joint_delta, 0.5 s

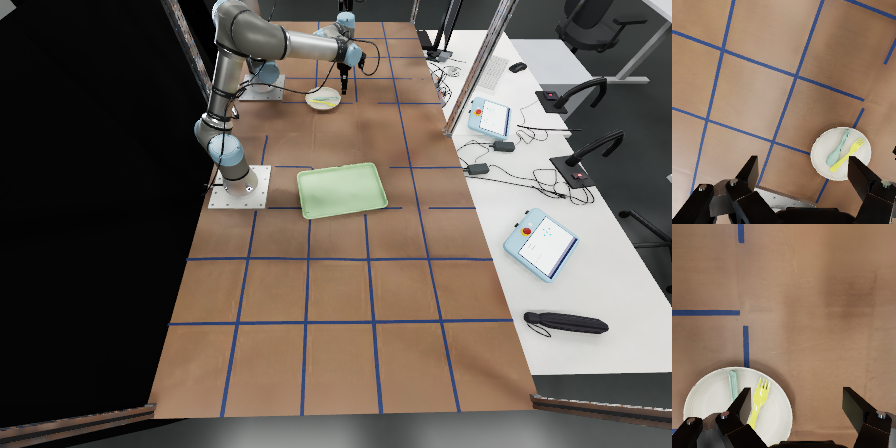R joints 128 -58 79 -112 -91 38, 467 158 139, 0 -1 -100, 0 -100 1, 87. L joints -63 -87 -93 -93 90 7, 467 463 342, -4 -1 -100, 34 -94 0, 88. Camera 408 -1135 988, 1 50 -87, 100 -1 1

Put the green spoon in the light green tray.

R607591466444498607500
